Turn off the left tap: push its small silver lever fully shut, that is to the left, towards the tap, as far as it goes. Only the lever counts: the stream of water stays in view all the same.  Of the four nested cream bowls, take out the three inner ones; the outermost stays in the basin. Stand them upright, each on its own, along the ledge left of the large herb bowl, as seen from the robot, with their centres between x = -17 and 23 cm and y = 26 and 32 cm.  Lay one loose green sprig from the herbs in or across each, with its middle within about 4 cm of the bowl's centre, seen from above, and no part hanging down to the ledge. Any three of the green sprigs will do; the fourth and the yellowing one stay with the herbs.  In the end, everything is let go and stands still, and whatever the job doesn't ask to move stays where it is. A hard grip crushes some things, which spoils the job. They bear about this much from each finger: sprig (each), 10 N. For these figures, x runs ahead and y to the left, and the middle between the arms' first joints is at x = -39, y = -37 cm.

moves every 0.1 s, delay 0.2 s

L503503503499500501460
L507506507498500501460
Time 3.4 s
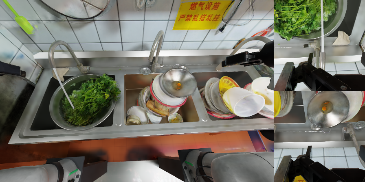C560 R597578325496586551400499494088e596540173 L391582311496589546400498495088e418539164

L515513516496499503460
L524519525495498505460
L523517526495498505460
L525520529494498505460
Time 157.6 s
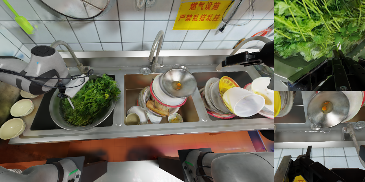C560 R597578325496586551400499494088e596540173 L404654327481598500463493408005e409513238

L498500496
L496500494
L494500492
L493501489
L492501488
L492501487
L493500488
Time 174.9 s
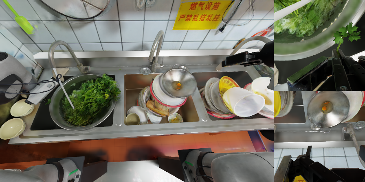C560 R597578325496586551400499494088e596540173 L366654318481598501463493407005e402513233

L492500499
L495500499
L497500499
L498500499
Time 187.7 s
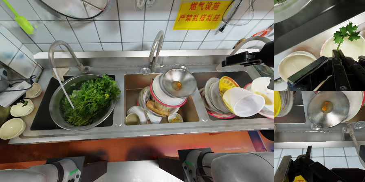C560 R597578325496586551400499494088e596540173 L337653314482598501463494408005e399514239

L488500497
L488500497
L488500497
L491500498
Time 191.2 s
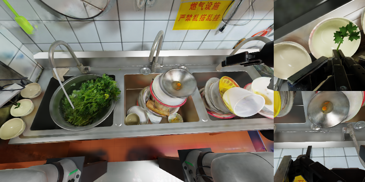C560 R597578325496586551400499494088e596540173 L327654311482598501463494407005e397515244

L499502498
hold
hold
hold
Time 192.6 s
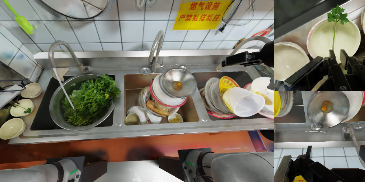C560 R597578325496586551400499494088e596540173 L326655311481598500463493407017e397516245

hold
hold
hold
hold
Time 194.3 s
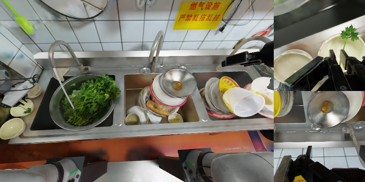C560 R597578325496586551400499494088e596540173 L338655314479598498474492404017e399515241

L537484501500491502500
L538485500500490502500
L543485500500488503500
L534487500500491502500
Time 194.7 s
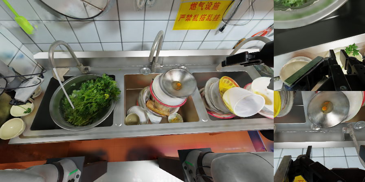C560 R597578325496586551400499494088e596540173 L351651315479598496486493401017e401513235

L535488499500491503500
L536490498499491503500
L542490498499490503500
L533491498499493503500
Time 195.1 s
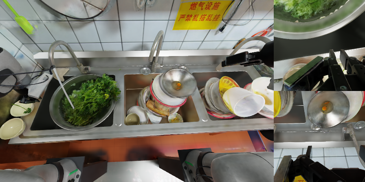C560 R597578325496586551400499494088e596540173 L362650317478597494495493400017e402513233

L535492498500492503500
L537494496500491502500
L543495496500489502500
L535495495500492501500
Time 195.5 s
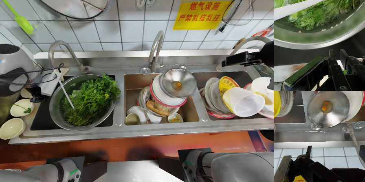C560 R597578325496586551400499494088e596540173 L374650317476597492505493400017e404512232

L538495497499491501500
L540495497499490501500
L546496498499488501500
L537495498499491501500
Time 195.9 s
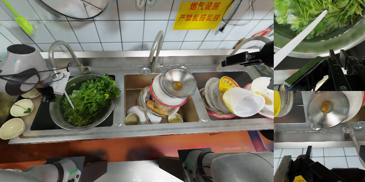C560 R597578325496586551400499494088e596540173 L385650317475596490513493401017e406512232

L538495501499492501500
L539495503499492501500
L544496506499491501500
L535496506499493501500
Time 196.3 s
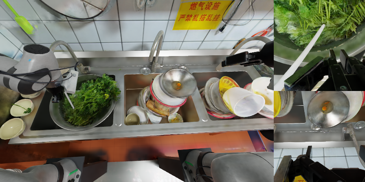C560 R597578325496586551400499494088e596540173 L396650317475596489520494402017e408512232

L537497508498494501500
L539499510498493501500
L544500512497492501500
L535501511497494501500
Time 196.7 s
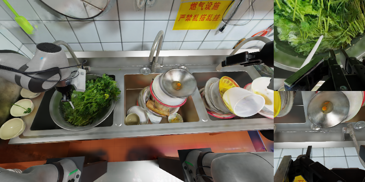C560 R597578325496586551400499494088e596540173 L406649318475596489525496403017e409512233

L537501513497494501500
L539502515497493501500
L543501516497492501500
L542502525497493502500
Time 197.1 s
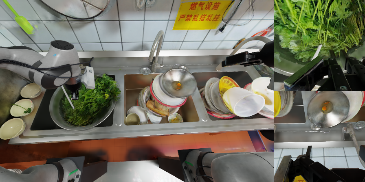C560 R597578325496586551400499494088e596540173 L417649321475596488530496405017e412513236

L539504534497494502500
L531505534497496501500
L522508540496496501500
L515509544496497500500
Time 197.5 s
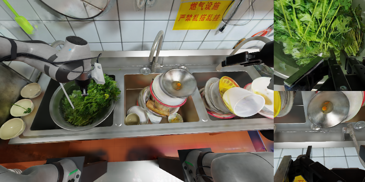C560 R597578325496586551400499494088e596540173 L428648327475596488535497406017e416514243

L512509549496497500500
L509507537496498500500
L506508538496498499500
L505508536496499499500
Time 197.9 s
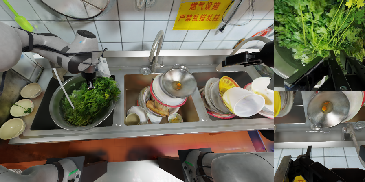C560 R597578325496586551400499494088e596540173 L432649339474596488536498407017e420517253

L504507536496499499500
L504507534496500498500
L504506525496500498500
L503511518495500498500
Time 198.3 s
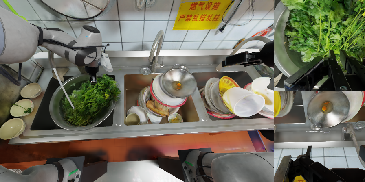C560 R597578325496586551400499494088e596540173 L433650349473596488537498407017e423521261

L503513512495500498500
L503515510496500498500
L503513507496500498500
L503512506496500498500
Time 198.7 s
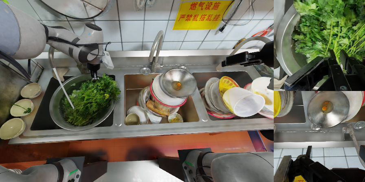C560 R597578325496586551400499494088e596540173 L433653355473595487537498407017e424524266

L503512505497500497500
L503513504497500497500
L503514504497500497500
L503514505497500497500
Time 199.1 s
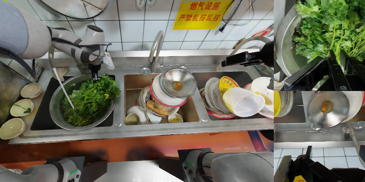C560 R597578325496586551400499494088e596540173 L433655355472595486537497407017e425526268

L504512505498500497500
L504509505498500497500
L504507504498500497500
L504505504498500497500
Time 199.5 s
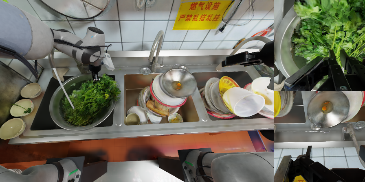C560 R597578325496586551400499494088e596540173 L433657355472595486537497407017e425527269

L504505504498500497500
L504505504498500497500
L503505503498500498500
L502505502
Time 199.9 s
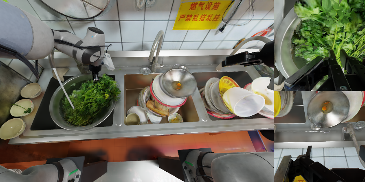C560 R597578325496586551400499494088e596540173 L433657356474595485538496407017e425527270

L502503501
L502501499
L502499498
L501497497
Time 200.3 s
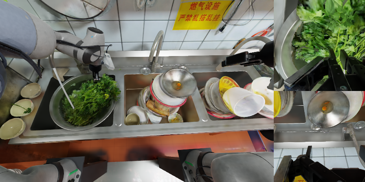C560 R597578325496586551400499494088e596540173 L433659357475595484538495407017e425528272

L500497497
L499497498
L499497498
L499498498
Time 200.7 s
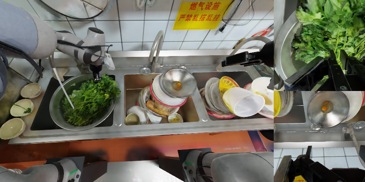C560 R597578325496586551400499494088e596540173 L434659357475595484537494407017e426528272

L499498498
L500498499
L500498499
L500498499
L500498499
L500498498
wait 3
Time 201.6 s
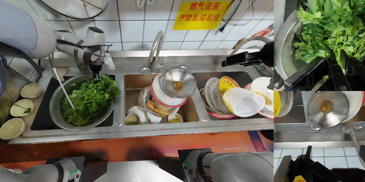C560 R597578325496586551400499494088e596540173 L434658357475595484537494407017e425528272

L499501498
L499501498
hold
hold
hold
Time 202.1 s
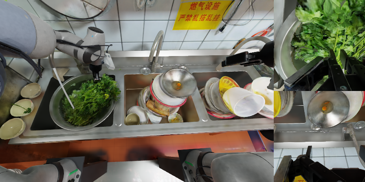C560 R597578325496586551400499494088e596540173 L434658356475595484537494407017e425528271

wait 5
L501504501
L502507501
L503509501501501500500
L504511501
L505513501
L505514502
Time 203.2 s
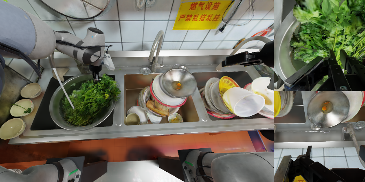C560 R597578325496586551400499494088e596540173 L434659356475595484537494407017e425528271

L504512503
L504510504
L503509505
L503508505
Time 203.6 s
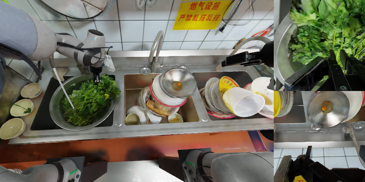C560 R597578325496586551400499494088e596540173 L434660355475596484537494407017e425528271

L502507505
L502505504
L501502505
L500500505
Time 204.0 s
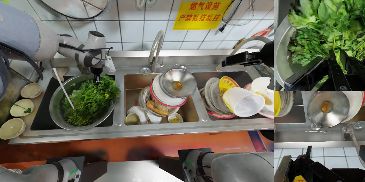C560 R597578325496586551400499494088e596540173 L435663355475596484537494407017e426529272

L499498504
L498498502
L497498499
L497498498
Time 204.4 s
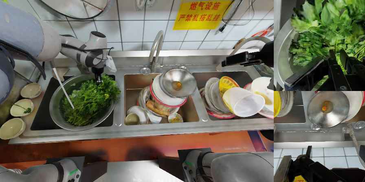C560 R597578325496586551400499494088e596540173 L436663356475596485537495407017e426530273

L496499498
L496499498
L497499498
L498499498
L499499499
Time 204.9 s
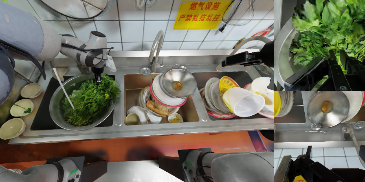C560 R597578325496586551400499494088e596540173 L435663356475596485537495407017e426530273

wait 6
L500500499
L499502499
L499504498
L498505498
L498507498
L498508498
L499509498
L499510499
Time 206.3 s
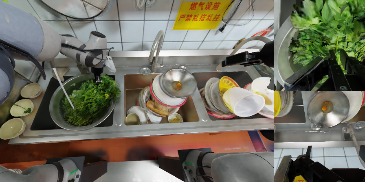C560 R597578325496586551400499494088e596540173 L435663356474595484537495407017e426530273

L499510500
L499511501
L499512502
L500512502
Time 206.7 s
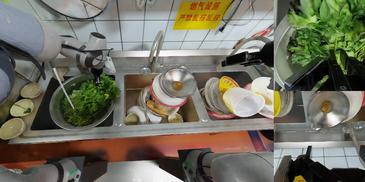C560 R597578325496586551400499494088e596540173 L434664355474595483537494407017e426530273

L500511502
L501511502
L501510502
L501510501
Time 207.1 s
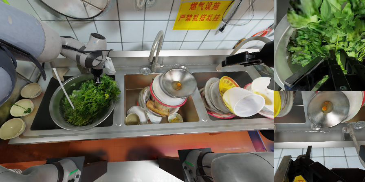C560 R597578325496586551400499494088e596540173 L433665355474595483537494407017e426530274

L501511501
L501511501
L502511500
L500500500500500500500
L500500500
hold
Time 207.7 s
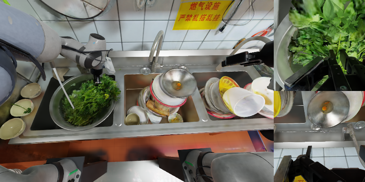C560 R597578325496586551400499494088e596540173 L433665355474595485537495407017e426530274

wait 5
L503499501
L505498502
L508496502
L509496503
L509496503
L507497502
L505497502
L504498502
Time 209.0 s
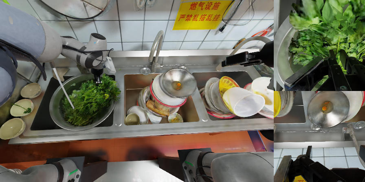C560 R597578325496586551400499494088e596540173 L434665356473595485536496407017e427530274

L504498502
L504498502
L503498502
L502499501
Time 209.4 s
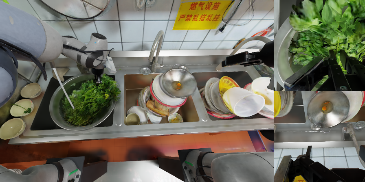C560 R597578325496586551400499494088e596540173 L435664356473595485536495407017e427530274

hold
hold
hold
hold
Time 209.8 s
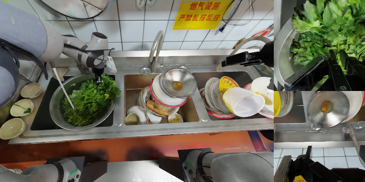C560 R597578325496586551400499494088e596540173 L435664356473595485536495407017e427530274

L501500499500500499489
L501500499500500499489
L500500499500500499489
hold
hold
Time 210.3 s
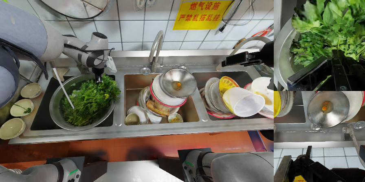C560 R597578325496586551400499494088e596540173 L435664357473595485536495407006e427530274

hold
hold
hold
hold
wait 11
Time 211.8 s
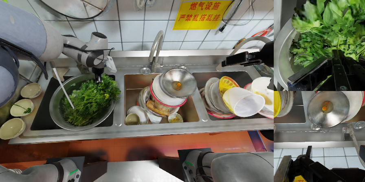C560 R597578325496586551400499494088e596540173 L435664357474595484537495407006e427530274

hold
hold
hold
L500500499500499500514
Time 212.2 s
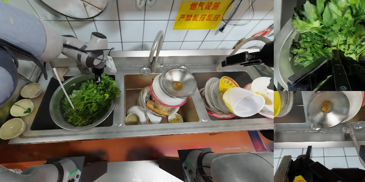C560 R597578325496586551400499494088e596540173 L435664357474595485536495407006e427530274

L501500499500500500506
L501500500500500500505
L502499502500500500493
L502499502
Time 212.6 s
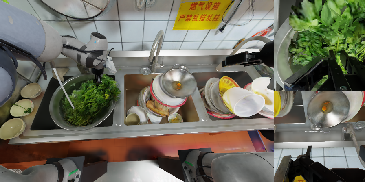C560 R597578325496586551400499494088e596540173 L435664356474595484537495407012e427530274

L503499503
L502499503
L502499503
L502499503
L502499503
L502499503
L501500502500500500494
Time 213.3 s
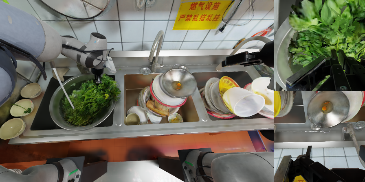C560 R597578325496586551400499494088e596540173 L435664356474595484537495407011e427530273

L500500502500500501494
L499501501500500501494
L498501501
L498501501
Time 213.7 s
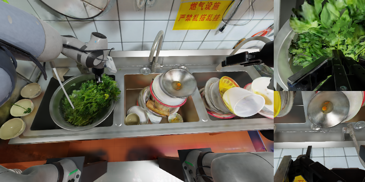C560 R597578325496586551400499494088e596540173 L436664356474595485536495407005e427530273

L498501501
L498501501
L498501501
L498501501
L498501501
L498501501
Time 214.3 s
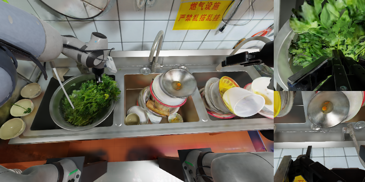C560 R597578325496586551400499494088e596540173 L436664356474595484536495407005e427530274

L498501501
L498501501
L498501501
L498501501
L498501501
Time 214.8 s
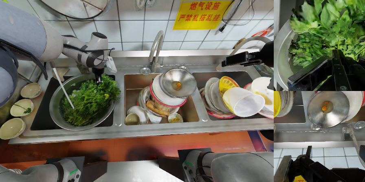C560 R597578325496586551400499494088e596540173 L436664356474595484536495407005e427530274

L498501501
L498501501
hold
hold
hold
L499500500
L499499500
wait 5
L500499500500500500514
L500499500500500500506
L500499500500500500506
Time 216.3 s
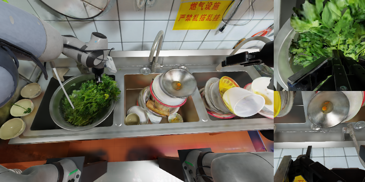C560 R597578325496586551400499494088e596540173 L435664356474595484537495407005e427530274

L501499500500500500494
L502498500
L502498500
L502498500
